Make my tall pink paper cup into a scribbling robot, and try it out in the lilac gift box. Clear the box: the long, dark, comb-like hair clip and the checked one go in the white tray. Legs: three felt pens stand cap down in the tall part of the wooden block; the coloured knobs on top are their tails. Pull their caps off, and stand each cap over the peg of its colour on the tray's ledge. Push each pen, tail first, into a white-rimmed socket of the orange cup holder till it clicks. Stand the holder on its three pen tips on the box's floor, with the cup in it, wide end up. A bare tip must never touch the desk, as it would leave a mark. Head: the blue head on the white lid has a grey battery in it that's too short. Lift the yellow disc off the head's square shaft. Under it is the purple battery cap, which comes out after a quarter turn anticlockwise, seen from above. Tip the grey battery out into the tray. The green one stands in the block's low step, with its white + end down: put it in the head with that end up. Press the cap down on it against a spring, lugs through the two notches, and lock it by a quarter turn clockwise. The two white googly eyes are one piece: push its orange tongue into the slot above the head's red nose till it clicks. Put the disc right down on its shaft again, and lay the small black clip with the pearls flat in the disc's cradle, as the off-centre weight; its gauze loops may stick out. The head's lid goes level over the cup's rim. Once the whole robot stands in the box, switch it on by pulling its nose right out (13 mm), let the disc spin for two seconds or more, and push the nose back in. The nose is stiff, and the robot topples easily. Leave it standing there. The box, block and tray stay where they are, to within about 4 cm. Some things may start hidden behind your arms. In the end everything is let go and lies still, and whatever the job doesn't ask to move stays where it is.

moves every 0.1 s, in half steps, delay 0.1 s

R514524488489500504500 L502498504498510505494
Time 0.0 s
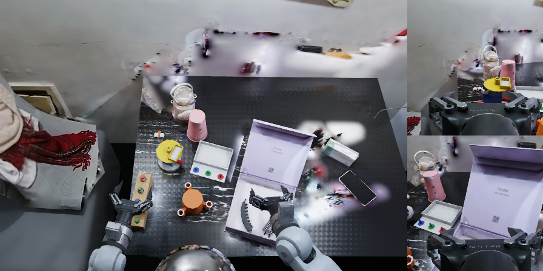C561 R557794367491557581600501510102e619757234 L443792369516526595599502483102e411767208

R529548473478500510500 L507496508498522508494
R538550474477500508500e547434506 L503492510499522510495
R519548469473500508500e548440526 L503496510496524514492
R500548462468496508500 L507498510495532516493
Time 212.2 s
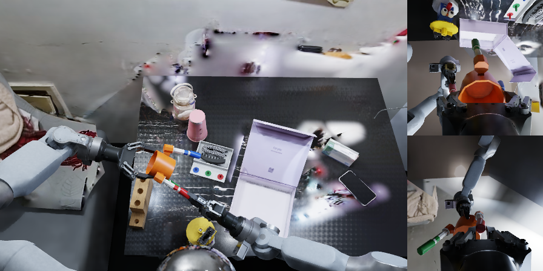C561 R488759345417462541538408491020e626748280 L468759367596525486513504599084e368696305

R529512486 L470550507485490501490
R538520482 L457568512480486502490
R525510487 L467554507486492503490
R530514484 L483528502493496504490e495520496
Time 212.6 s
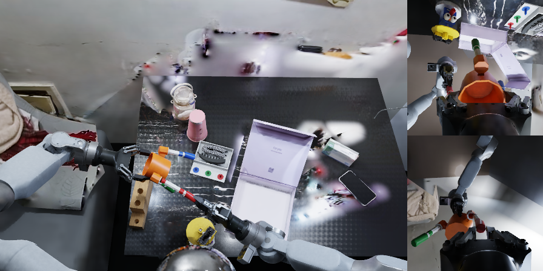C561 R493761343417462541538408491020e627746278 L463767368597524489508513599084e368698305

R546524475 L499504503e493516492
R529544491495500487490
R500554509491500475490 L501506497
R478544526488498470490 L501506497
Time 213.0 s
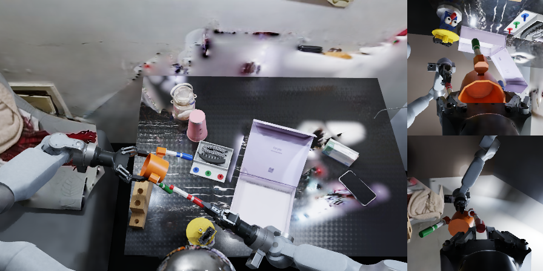C561 R499767341415468542532406493020e630742275 L462768369596525490506514599084e367700305

R467538536487500468490 L501506497
R472530540487500468490 L499506498
R481528540486500466490 L499506498
R494524540488498466490
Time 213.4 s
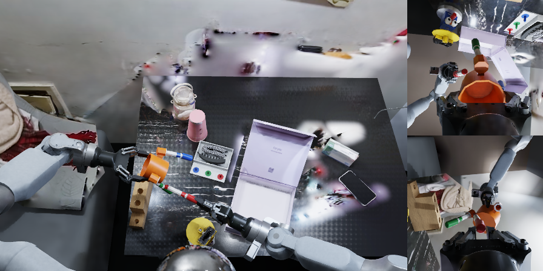C561 R493779349410499544505400506020e631738277 L462769369596525490506514599084e367700304

R503522539489498467490
R515522540489498467490 Le497512495
R520522537488498466490 Le496512493
R528520539488500466490
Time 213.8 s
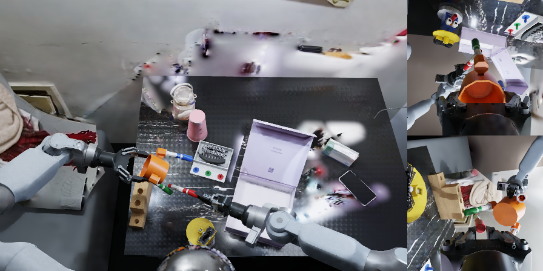C561 R496787356413526542479404517020e632733281 L462769369596525490506515599084e367701304

R531518540488498466490
R538520541488498466490
R540520544491498466490e494494526
R542522543488498466490e489498531
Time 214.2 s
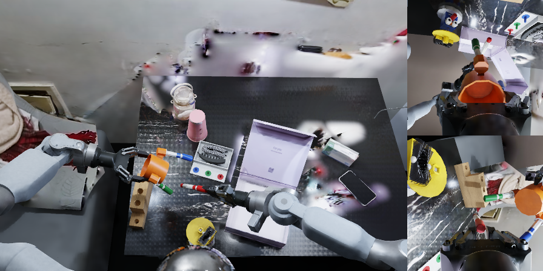C561 R502792362421549537458413525020e632730285 L462769369596525490506515599084e367702304

R545522544488498466490
R544520547489498467490
R543524545486498466490
R539524547487498464490
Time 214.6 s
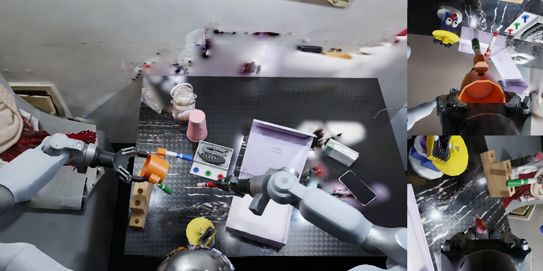C561 R512799369436571529437430533020e629729293 L462769369596525490506515599084e367702304

R537526546488498466490
R530528543486498466490
R530532543485498465490 Le497510495
R520532546486498466490 Le497510495
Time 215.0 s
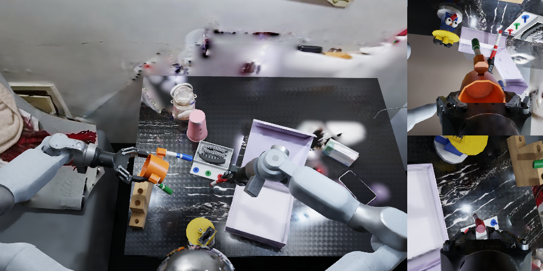C561 R520806378460590519419456539020e619728308 L462769369596525490506515599084e367702304

R514536547485498465490
R504536545485498467490
R495532541487498473490
R501536527489500476490
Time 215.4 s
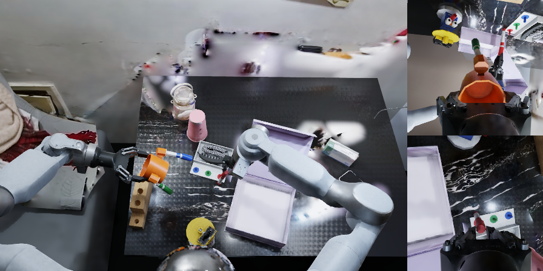C561 R521810387480598510411478541020e606727323 L462769369596525490506515599084e366703303

R500540512489498481490
R496542502489498483490e450482538
R494542494491498487490e456476533
R497540490491498487490
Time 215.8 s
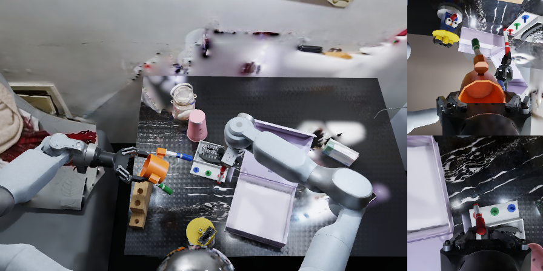C561 R520812392489599507410487542019e597724331 L462769369596525490506515599084e366703303

R499542485490498490490
R495542482490496490490
R493542479488496491490e461486521
R492542477488496491490e460480522
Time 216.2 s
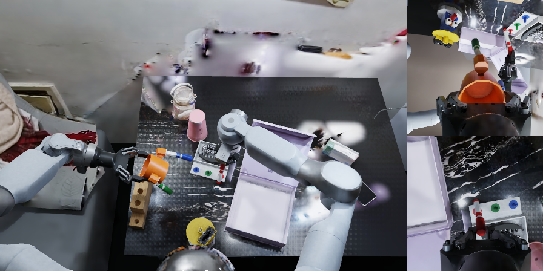C561 R520814395495600505409493542019e591721335 L462769369596525490506515599084e366703303

R500500500500500500490
R500500500500500500490
R509496504
R495508496
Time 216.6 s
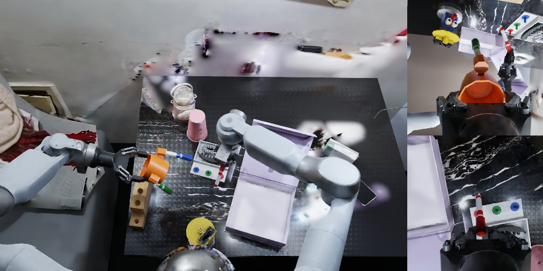C561 R520816393496600502410495543019e590718336 L462769369596525490506515599084e366703303

hold
Re500520496
Re500520496
hold
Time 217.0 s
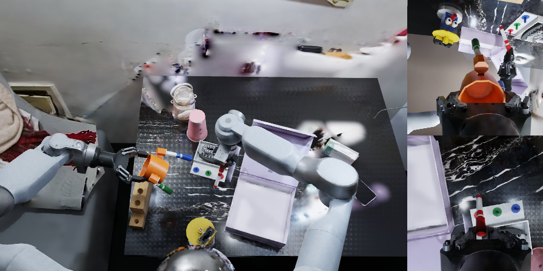C561 R519816393496600502410495542019e589720336 L462769369596525490506515599084e366703303

R502498504
R502498504
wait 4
R500470500 L501502506493494495490
R498440501 L502504512484488488490
R496432505 L500508513483486489490
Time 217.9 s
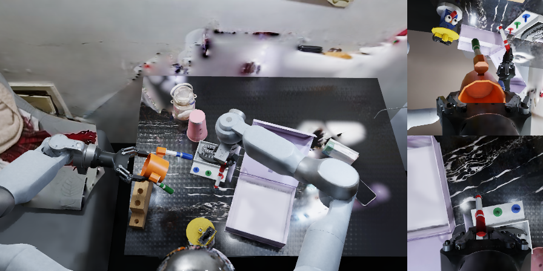C561 R520813393496600502410496542019e590719335 L462769370597522492504518598084e366704303

R492434511501502506490e506438503 L502506512483486489490
R492434518500504512490e510434501 L502504517484486488490
R499430528503502510490 L500508513484486488490
R496436530501504515490 L501506515484486488490
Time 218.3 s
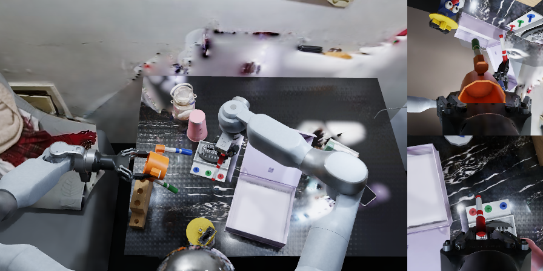C561 R518799396491600502410491543019e591709336 L463770373599512500497530595084e366706303

R489436531500506521490 L503506514483486489490
R490434535501508522490e512460493 L503506514483486489490
R488432532501508522490e512454493 L503504514484488488490
R493430529501508518490 L502506512483486486490
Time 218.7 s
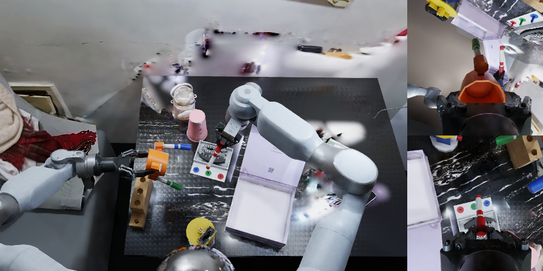C561 R515784402474597502415476547019e594703334 L463771376599503510490543590084e366710303

R491434525500508521490 L503506514483486489490e497520490
R485430519499508523490 L504506511483488489490
R484428516499510523490 L503500514483486486490
R482428512499508523490e515474490 L504504511482486487490
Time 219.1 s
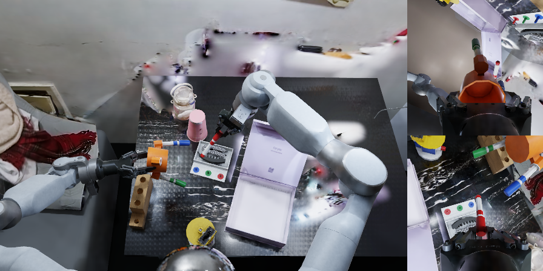C561 R513772405462592503421466551019e597700333 L463771379598497518486554583084e366712302

R480430504499508523490e517472486 L504506511482486487490
R484432500498510522490 L503504514483486486490
R482438492495510521490 L503504510484488488490
R474438482495510523490 L506504511483488489490
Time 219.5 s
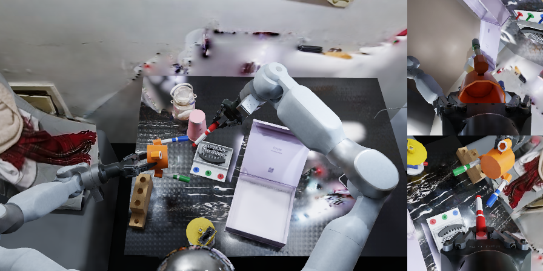C561 R508756406446584505433454558019e601696329 L464772382595491530483566573084e366715301

R469438476495510523490 L505504513482486487490
R471446472495508521490 L504504511484486488490
R461456466491512521490 L504506511482486487490
R455468463488514520490 L503504514481486485490
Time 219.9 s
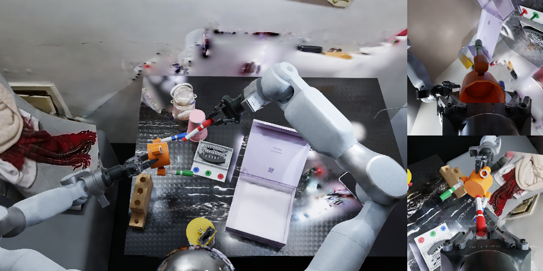C561 R503746402435576506444447564019e605696327 L464773385591487540483575563084e366716301

R460482465491510516490 L502504508484488488490
R470504487492508507490 L503502505489490492490e497512490
R477518503494506501490 L503500505492492493490
R475522509494504501490 L503500505492494493490
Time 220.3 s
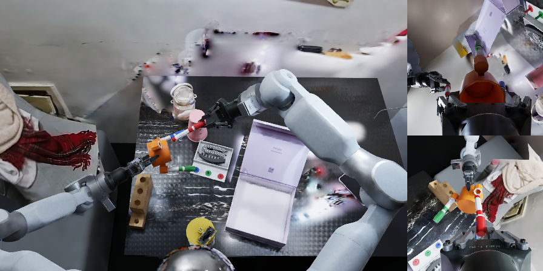C561 R496743398429570507454447571019e608698325 L464774388586485549483583554084e366718300

R484522509493506499490 L503502505493496495490
R487518509495506498490 L504500503495496496490
R488514507 L504500503
R489514504496502500490 L504500503496498497490
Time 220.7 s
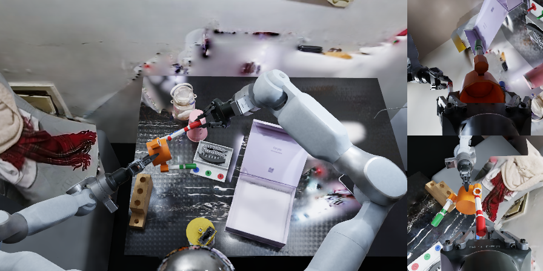C561 R493746400430571507456449574019e605699327 L464774389584485552484585550084e365719299

R489516506 L502500504495496496490
R489514506496504500490 L503500501495496496490
R490512503 L503500501
R496508500
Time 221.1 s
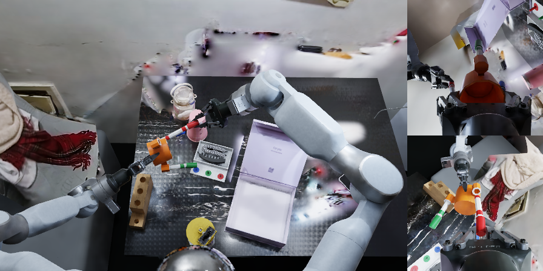C561 R492748401430571507458451576019e603700329 L464775389582484555485587547084e365719299

R497506499
R497504499
R497504499
R497504499
R499504498
R499504498
R499502498
hold
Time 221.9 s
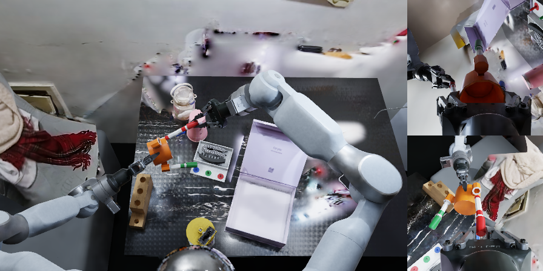C561 R491749401430571507458451577019e603700329 L465774389582484555485587547084e365719299

hold
R492504493499500503490
R485506490
R483508486499502503490
R482506487499502503490
R482508487
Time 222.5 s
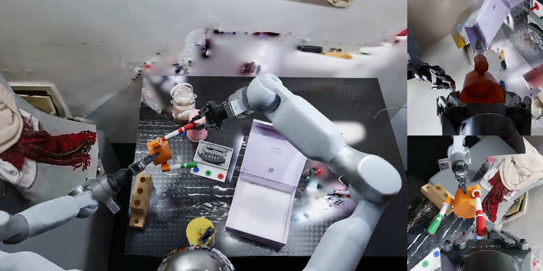C561 R489750400429570507460451577019e603701329 L465774389582484555485587547084e365719299

R481506490
R478506489
R478508489
R481510490
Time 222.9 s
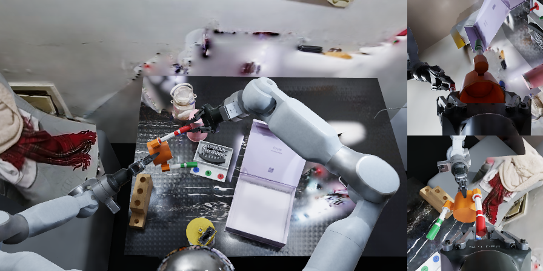C561 R485751398428569507460451578019e602701329 L465774390582484555485587547084e365719299

R484508491
R487506493
R485506494
R482506492
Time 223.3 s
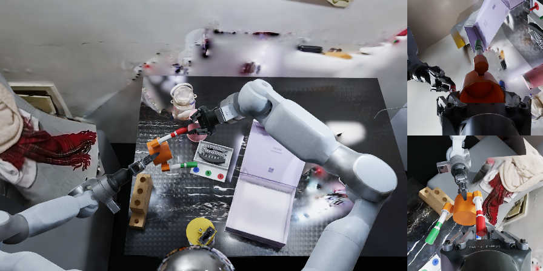C561 R483753398429570508461451578019e601702330 L464774390582484555485587547084e365719299

R480506488
R486504492
R494504494
R493502492
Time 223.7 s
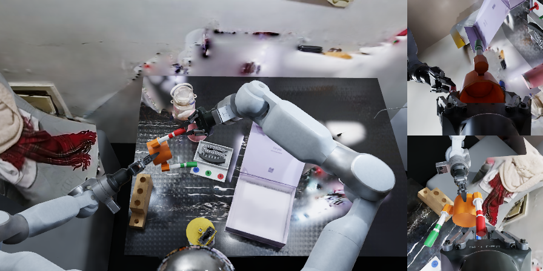C561 R481753397429570508460451578019e600702331 L464774390582484555485587547084e365719299

R493502492
R493502492
R493502492
R493502492
R494502494
R494502494
R494502494
R494502494
R494502494
R494502494
R494502494
R494502494
R494502494
R503498496
R506496499
R510496501
R514494504
R517492507
R519490510 L496502502
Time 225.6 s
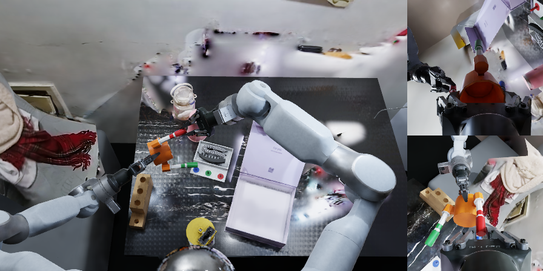C561 R482753396428570506459451577019e601702330 L465774389582484555486587547084e366719299

R517492511 L495502503
R513494511 L495502503
R507494508 L494502501
R506496506 L494502501
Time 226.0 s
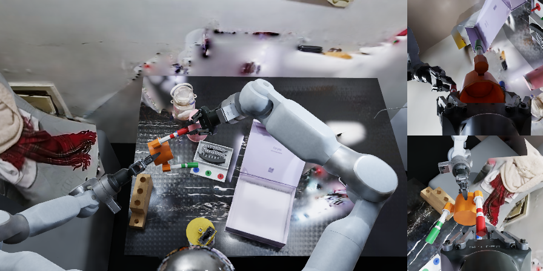C561 R484752397428570506460451577019e602702330 L465774389582484554486587547084e366719299

R505496504 L495504503
R505496504 L496502502
R505496504 L496502502
R505496504 L496502502
R505496504 L496502502
R505496504 L496502502
R502496504 L496502502
L496502500
L497502499
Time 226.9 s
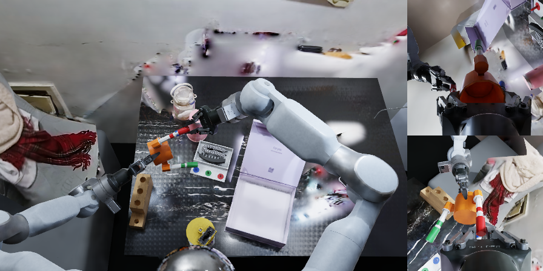C561 R484752398428569507460451577019e602702330 L465774389582484555486587547084e366719299

hold
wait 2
R517494507
R534488511
R542484518
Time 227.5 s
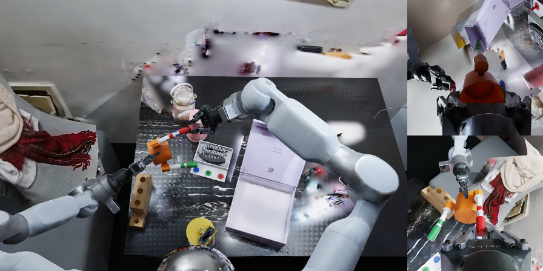C561 R486751398429570506459451577019e602701329 L465774389582484555485587547084e365719299

R539484517
R543506513505500493490
R549528510509498484490
R538554495513494474490
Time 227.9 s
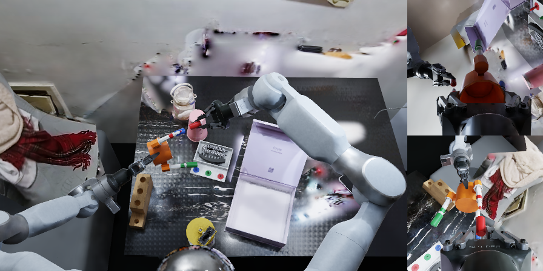C561 R495751402431572509458450576019e605700327 L465774389582484555485587547084e365719299

R526568488516490471490
R508546485509492484490
R508548486509494484490
R517562489513494474490
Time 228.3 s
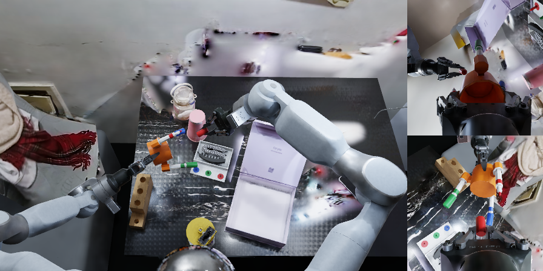C561 R500761401443581513447451569019e605698327 L465774389582484555485587547084e365719299

R512550484508494482490
R508546485510492481490e496508505
R518562490515492474490
R504550482507494483490
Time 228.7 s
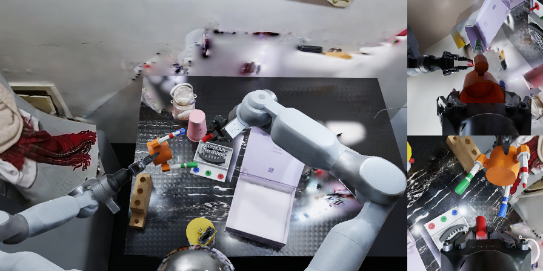C561 R505773400459589521435455561019e605698327 L465774389582484555485587547084e365719299

R506552481508494482490
R517562489514492476490
R507550480508492482490
R508550482508494482490
